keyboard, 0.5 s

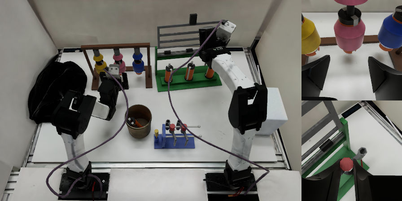R 305 734 722, 57 41 72, 78 1 -63, 20. L -178 849 666, 7 8 99, 100 -1 -7, 73. Camera 954, -1 85 52, 100 2 0

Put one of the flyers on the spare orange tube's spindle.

R> f20 x20
